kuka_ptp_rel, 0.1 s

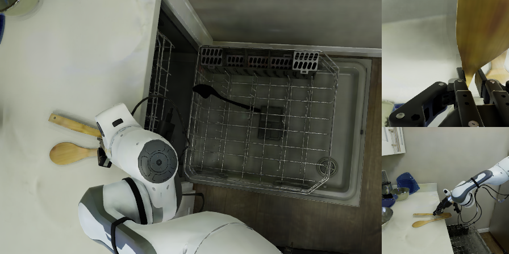R joints -28 35 67 -130 13 178 -61, 506 439 37, 18 68 -71, -96 27 1, 19. Camera 455 0 856, 8 25 -96, 3 -97 -25

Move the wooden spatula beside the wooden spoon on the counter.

PTP_REL {A1 0.92, A2 -0.11, A3 -0.96, A4 0.08, A5 0.09, A6 0.31, A7 0.31}
GRIP(0.0)
